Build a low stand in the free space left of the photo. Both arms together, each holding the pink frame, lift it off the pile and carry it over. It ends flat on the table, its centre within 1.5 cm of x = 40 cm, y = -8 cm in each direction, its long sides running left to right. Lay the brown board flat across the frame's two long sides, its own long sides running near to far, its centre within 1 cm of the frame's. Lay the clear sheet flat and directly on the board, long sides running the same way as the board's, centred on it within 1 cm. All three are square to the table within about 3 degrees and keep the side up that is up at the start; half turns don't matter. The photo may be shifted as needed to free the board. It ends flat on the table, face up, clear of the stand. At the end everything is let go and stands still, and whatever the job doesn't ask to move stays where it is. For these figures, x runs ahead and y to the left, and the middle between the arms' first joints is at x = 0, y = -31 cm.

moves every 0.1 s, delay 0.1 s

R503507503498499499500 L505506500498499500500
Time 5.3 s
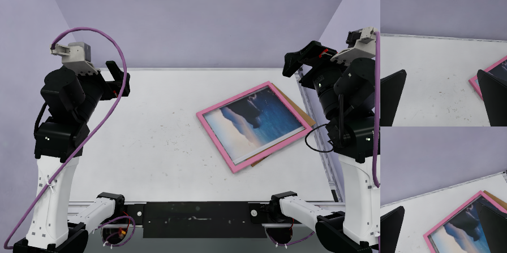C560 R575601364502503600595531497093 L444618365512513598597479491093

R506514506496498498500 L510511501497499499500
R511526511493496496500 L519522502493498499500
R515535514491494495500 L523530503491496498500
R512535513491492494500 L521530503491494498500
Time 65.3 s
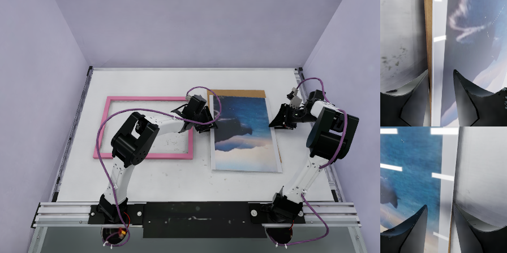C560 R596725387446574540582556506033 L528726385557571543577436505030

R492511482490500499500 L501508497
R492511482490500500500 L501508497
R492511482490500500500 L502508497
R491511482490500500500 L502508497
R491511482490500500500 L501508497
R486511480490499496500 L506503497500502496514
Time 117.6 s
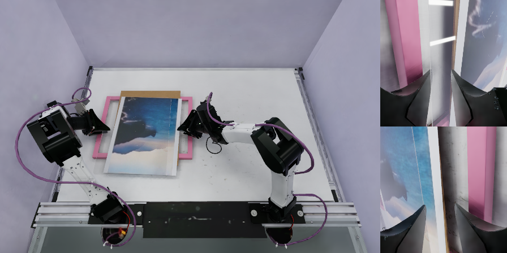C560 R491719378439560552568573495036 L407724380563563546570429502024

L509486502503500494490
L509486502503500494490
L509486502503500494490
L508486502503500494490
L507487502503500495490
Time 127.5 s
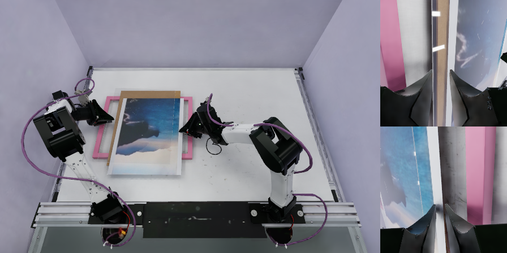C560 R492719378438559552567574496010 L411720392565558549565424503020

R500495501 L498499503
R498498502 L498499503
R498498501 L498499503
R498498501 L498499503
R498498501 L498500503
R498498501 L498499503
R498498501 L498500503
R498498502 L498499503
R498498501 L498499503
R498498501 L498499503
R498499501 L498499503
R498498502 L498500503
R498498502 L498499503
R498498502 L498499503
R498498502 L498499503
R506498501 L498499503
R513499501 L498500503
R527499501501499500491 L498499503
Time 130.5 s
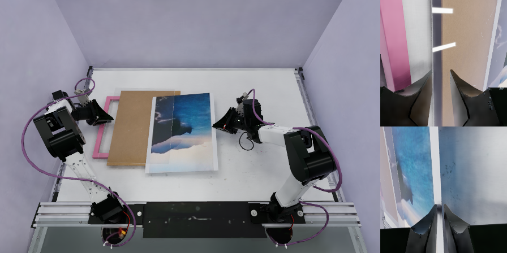C560 R532713381435553554564577500007 L409721393563560550569428501020

R546518488494496495494 L504495499499499496500
R544519487494496495494 L504495499499499496500
R545519487494496495494 L504494500499499496500
R544519486493495496494 L505493499499499495500
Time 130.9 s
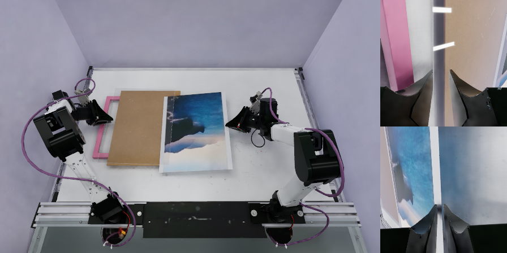C560 R546713382435553554564577501007 L409722393562561549570429501019

R542518486493495496494 L505493499499499495500
R542517488493495496494 L506492499499499494500
R542514490494495496494 L507491499499499493500
R540513493494495496494 L507491499499499493500
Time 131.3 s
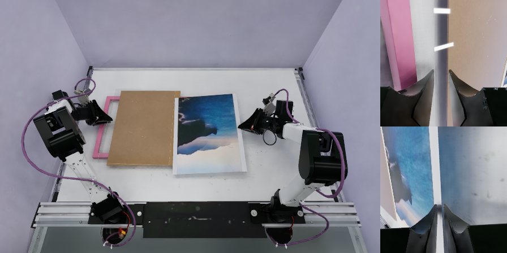C560 R560714380435554553565576501007 L408722393561562549571430501018

R541516493494495496494 L508491499499499493500
R540520493493495496494 L508491499499499493500
R534521492493495496494 L507491499499499493500
R533522492494495495494 L508491499499499493500
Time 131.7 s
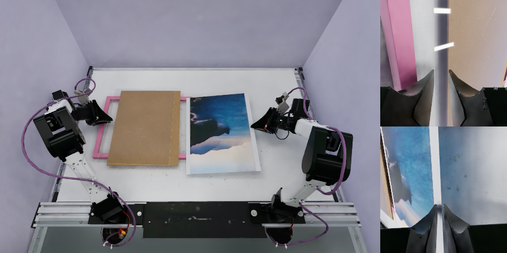C560 R573714380436556553566575501007 L408722393561562549571430501017

R529521492494496495494 L508491499499499493500
R528522494494496495494 L508491499499499493500
R522521495494496495494 L507491499499499493500
R517520495494496496494 L508491499499499493500
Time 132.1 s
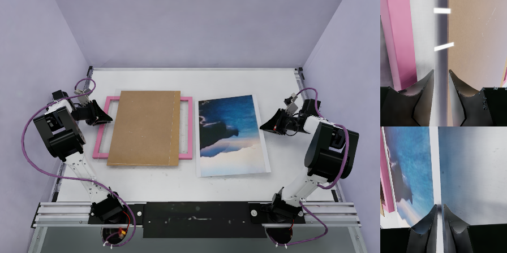C560 R582716380438558553569572501007 L408722393561562549571430501017

R514518496494497497494 L507491499499499493500
R513518496494497497494 L507491499499499493500
R513519497494498497494 L508491499499499493500
R512519497494498497494 L507491499499499493500
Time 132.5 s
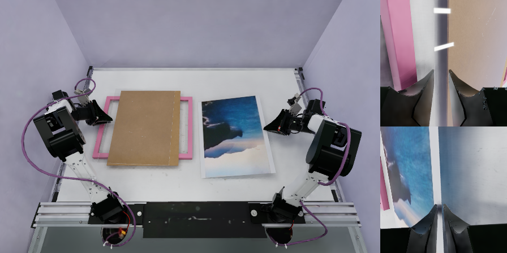C560 R586717379438559552570572502007 L408722393561562549571430501017

R510518497495498497494 L508491499499499493500
R511518498495498497494 L507491499499499493500
R512518498495498496494 L507491499499499493500
R511518499495498496494 L507491499499499493500
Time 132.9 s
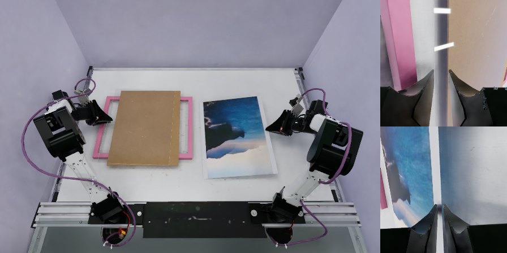C560 R588717379438559552570571502007 L408722393561562549571430501017

R508517499495498496494 L507491499499499493500
R506517499495499497494 L507491499499499493500
R505516499495499497494 L507491499499499493500
R505516499495499497494 L507491499499499493500
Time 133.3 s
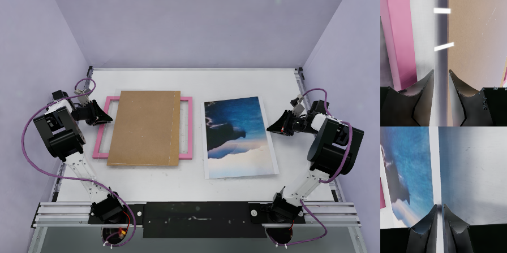C560 R589717379438560552570571502007 L408722393561562550571429501017

R505516499495499497494 L507492499499499494500
R505516499495499497494 L505493499499500495500
R505516499495499497494 L503495499500500497514
R504515499495499497494 L502496499
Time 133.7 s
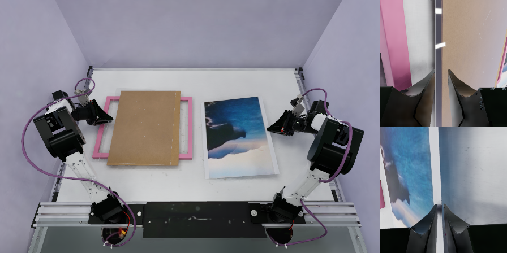C560 R589718379438560551570571502007 L410721393563560549568426502019

R503512498495499497494 L501497500500500499496
R502508497496500497494 L501497500500500499486
R502506497497500497494 L501497500500500499489
R501506497497500498494 L501497500
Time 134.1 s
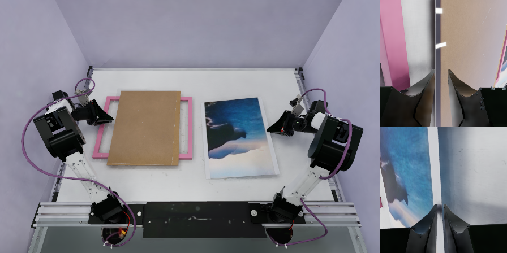C560 R589720379438561550571571502007 L410721393564559549568426502016

R501505497497500498494 L501497500
R501505497497500498494 L501497500
R501505497497500498494 L501497500
R501505497497500498494 L500497500
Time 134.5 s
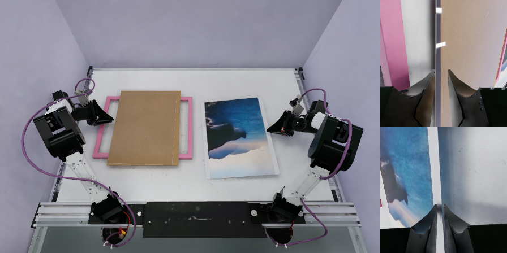C560 R589720379438561549571570502007 L410721393564559549567426502016

R501505497497500498494 L500497501
R501505497497500498494 L500498501
R501505497497500498494 L499498501
R501505497497500498494 L499498501
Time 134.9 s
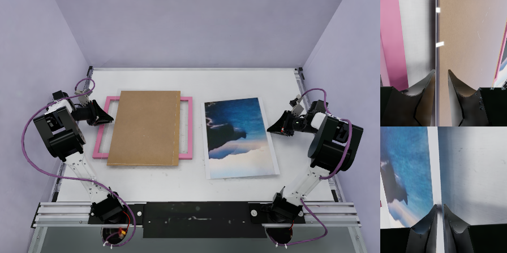C560 R590720379438561549571570502007 L410721392564559549567425502016

R501505497497501498494 L499498501
R501505497497501498494 L499498501
R500505497497501499494 L499498502
R500505497497501499494 L499498502
R500505498497501499494 L499498501
R500505497497501499494
R500505497497501499494
R500505498497501499494
R500505497 L500499501
R500505497497500499494 L501498501501500500491
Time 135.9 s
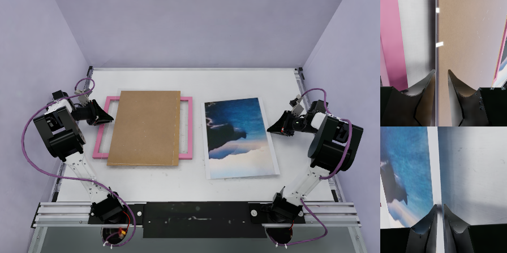C560 R590720379438562549571570502007 L410720393564559549567425502015

R500505497 L502497501501500500491
R500505498 L502497501501500500488
R500505498 L502497500500500501491
R500505498 L501498500500500502491
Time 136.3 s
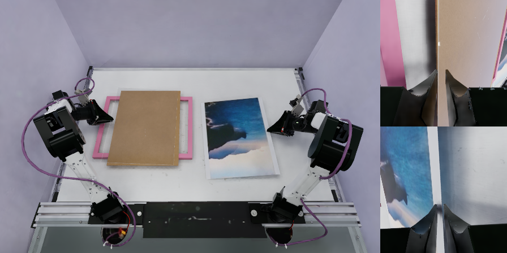C560 R590720379438562549571570502007 L411720393565558549566425502009

R500505497 L501498500500500502491
R500504497
R500504497
R500504497
R500504498
R500504498
R500503498
R500503498 L498499500
R500503498 L498499500
R500503498
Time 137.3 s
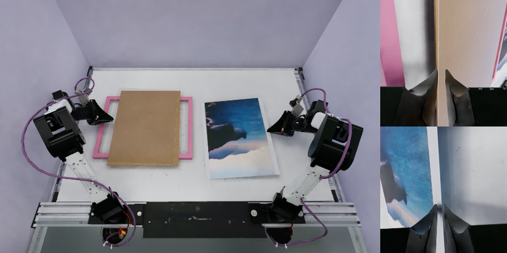C560 R590721379438562549572570502007 L411719393565558549565424502009

R500503498
R500502498
R500502498
R499502498
R499501499 L499502499
L499502499
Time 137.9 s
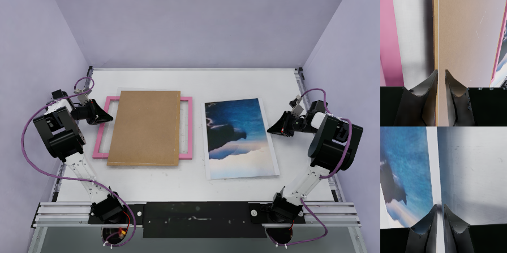C560 R590721379439563548572569501008 L410719393565558550566425502009

L499503499
L499503499
L499503499
L499503499
L499503499
L499503499
L500504499
L500503499
L500502499
L499500499
R499501500 L499496499
R499503500 L500492499
R499507500 L502491499
R500512500 L503490499
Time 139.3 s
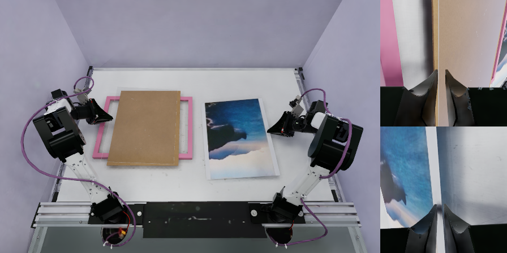C560 R590722379439563548572569500008 L410717393564559550567426502009

R500515500 L506492498
R500516500 L508495498499499499492
R499512500501501500506 L510497497
R499509499 L511499497
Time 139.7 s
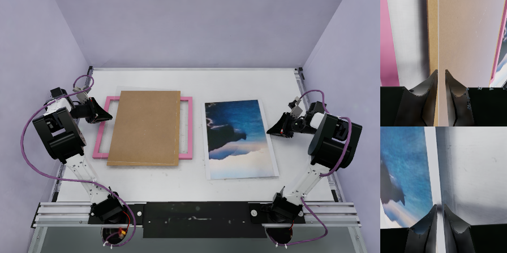C560 R590725379439564547572569499008 L411715392563559551568426502009

R498505499502501500514 L510501498
R497501500 L508502499
R494497500503500504508 L506502499
R497498500503499502500 L504502500
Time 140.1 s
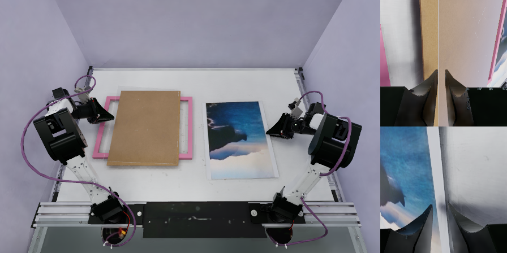C560 R591726378441566547573568497019 L413715392563559551567426503008

R500498500503499502500 L503502500
R502497500504499502500 L503502500
R503493500504498502500 L503502500
R505490500504498502500 L503502500
R506481501503498502500 L503502500
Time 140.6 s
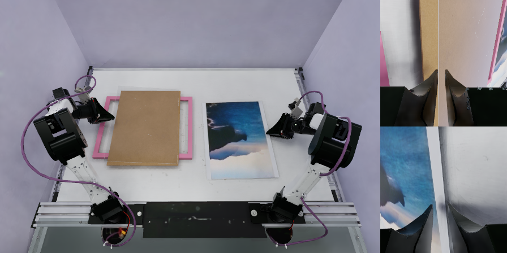C560 R591726378442566547574567497018 L413715392563559551567426503008

R505475501503499503500 L502502499
R502473502504499504500 L502502499
R498471503505499506500 L501502499
R497469503506499506500 L501502499
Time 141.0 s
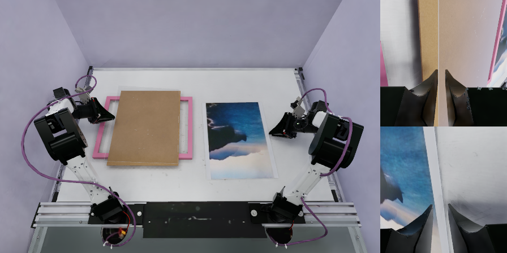C560 R594725377444570544576565494018 L414715392563559551567426503008

R498466505508499506500 L501502499
R498465506509499505500 L501502499
R498464506509499505500 L501502499
R497464507510499505505 L501502499
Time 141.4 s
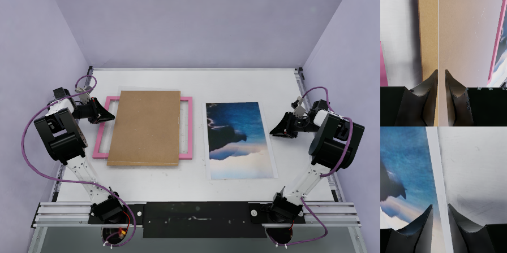C560 R594723377443570543576565493018 L414715392563559551567426503008

R498464507510499505505 L501502499
R497467507510499505500 L501501499
R497469507509499505500 L501501499
R497471507510499505500
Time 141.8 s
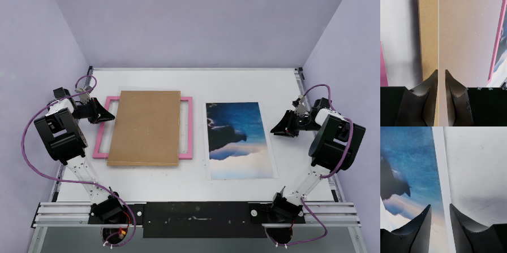C560 R594720377443570543576565493023 L414715392563559551567426503008

R497473507510499505500
R497474507510499505500 L501501499
R497474507510499505500 L501501499
R497474507510499505500
R497474507510499505500
R497474507510499505500
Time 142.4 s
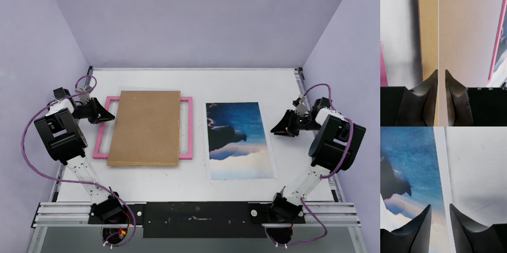C560 R594720377443570543576565493023 L414715392563559551567426503008

R496476507509498505500
R494480506508498506500
R492487504505498506500
R492493502503498507500
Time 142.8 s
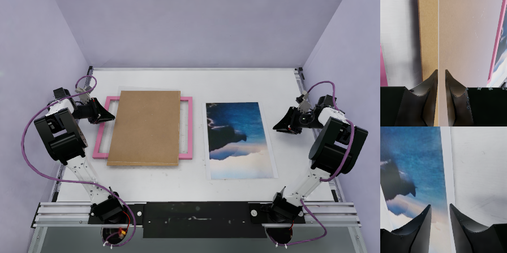C560 R596715378444568547576564497023 L414715392563559551567426503008

R492494501503498506500
R492494501503498506500
R492494502503498506500
R492494502503499506500
R492494502503499506500
R492494502503499506500
R492494502503499506500
R492494502503499506500
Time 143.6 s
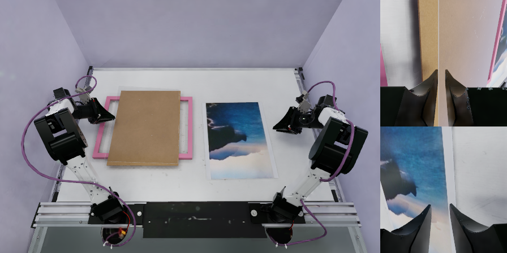C560 R595715378444568547576565497023 L414715392563559551567426503008

R493495501502499506500
R495497501502499504500
R497498501
R498500500
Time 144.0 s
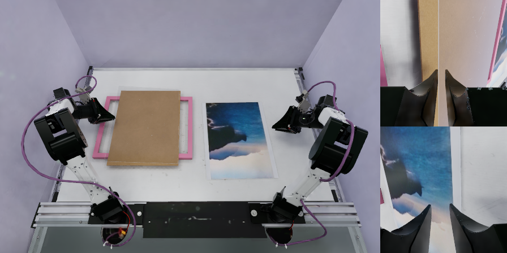C560 R594713379441565548574568499023 L414715392563559551567426503008

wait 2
L500502500
L500503499
L500506499
L500509499
L499513499500500501492
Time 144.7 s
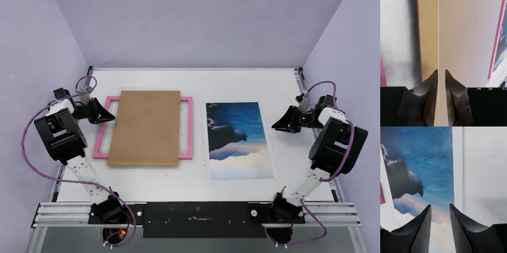C560 R594713379440564548573568500023 L414716391564558550566425503008

R499502499 L498516500
R499502499 L497518501
R499502498 L495519502500499503492
R499502498 L494517503500499504506
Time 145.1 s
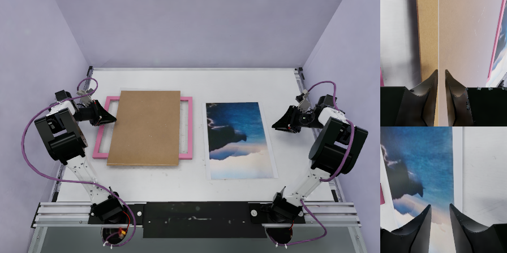C560 R594713379440564549573568501023 L415718390565557550565424503008

R499502498 L493515504500499505500
R499502498 L493512504500499505514
R499502498 L493511504500499505500
R499502498 L492509504500499505509
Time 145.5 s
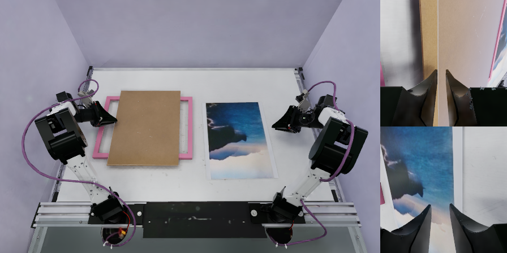C560 R594713379440564549573568501023 L415719390565558549565424503021

R499502498 L491506504500499504500
R499502498 L488504505501499504500
L485503505501499503500
L484497505501499503500
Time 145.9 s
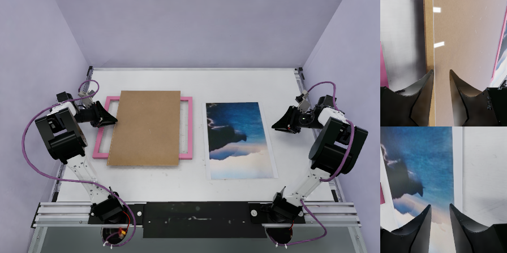C560 R594713379440564548573568500023 L415720390565559549566425503020

L483491506501499503500
L482481506501498503500
L483474505501498503500
L485468502500498502500
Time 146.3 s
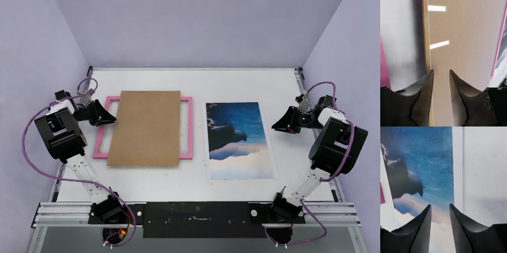C560 R594713379440564548573568500023 L414717391565559548566425502020

L487464499500498502500
L488460495501498503504
L489457491502497503500
L490459491503498504500
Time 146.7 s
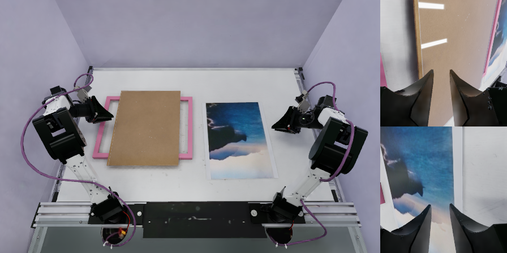C560 R594713379440564548573568500023 L413711390566559547565424504022

L490462493504498504500
L490471497504498504500
L490480499503498504500
L490485501503498504500
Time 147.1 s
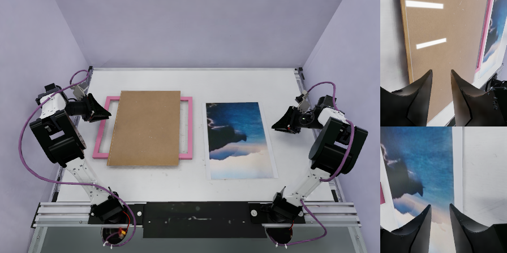C560 R594713379440564548573568500023 L413704387566559547565424504023

L489485503504498504500
L489485504505498505500
L488486504505498505500
L488486504505498505500
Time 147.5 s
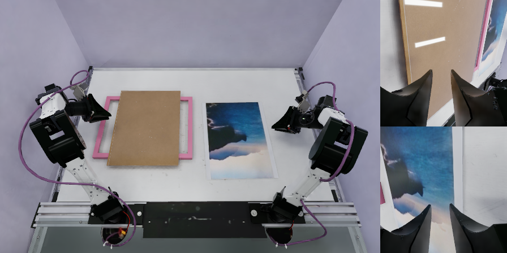C560 R594713379440564548573568500023 L413704387566559546565424505023

L488486504505498505500
L488486504505498505500
L489486504504497504500
L489486504504497504500
L489486504504497504500
L489486504504497504500
L488486504504497504500
L489486504504498504500
L492489504503498504500
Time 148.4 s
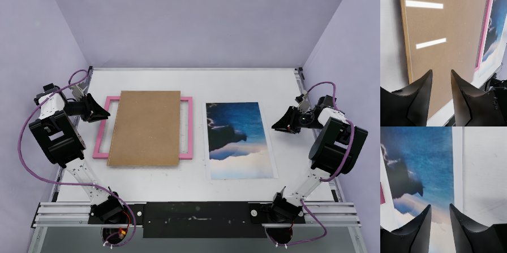C560 R594713379440564548573568500023 L411702387565559548566425504023

L496494503502499503500
L497496501
L497497501
L497497501
L497497501
L497497501
L497497501
L497497501
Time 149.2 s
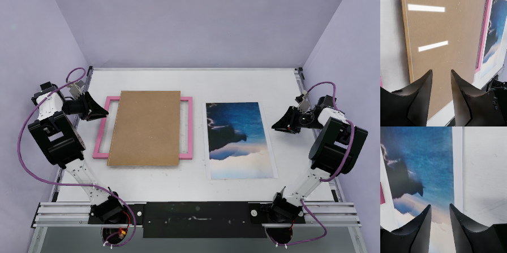C560 R594713379440564548573568500023 L411701387564559549567426503023

L498498501
L498500501
L498501502
L498501502
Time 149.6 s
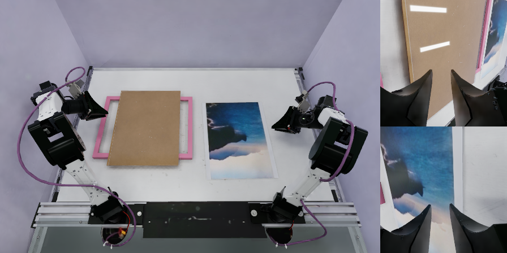C560 R594713379440564548573568500023 L410700387563560549568426503023

L499501502
L499501502
L499501502
L499501502
L499501502
L499501502
L499501502
hold
